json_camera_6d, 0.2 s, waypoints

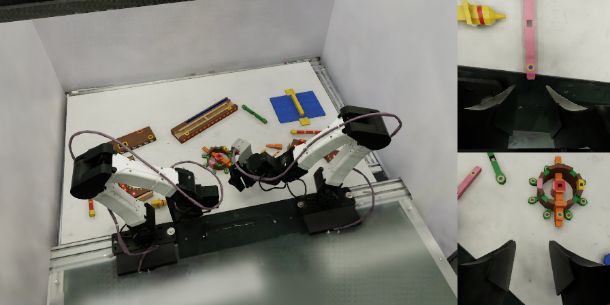R 25 79 1313, -68 -11 73, 62 -61 49, 49. L -137 207 1249, -15 21 97, 94 -28 20, 40. Camera 1148, 0 -62 -78
{"right": {"position": [0.025, 0.079, 1.313], "rotation": [-0.394, -0.782, -0.484, 0.619, -0.615, 0.489], "gripper": 0.049}, "left": {"position": [-0.137, 0.207, 1.249], "rotation": [-0.314, -0.937, 0.153, 0.938, -0.281, 0.201], "gripper": 0.040}}

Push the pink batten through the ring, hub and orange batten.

{"right": {"position": [0.025, 0.081, 1.313], "rotation": [-0.404, -0.778, -0.482, 0.610, -0.621, 0.492], "gripper": 0.050}, "left": {"position": [-0.139, 0.205, 1.254], "rotation": [-0.305, -0.943, 0.131, 0.936, -0.272, 0.223], "gripper": 0.040}}
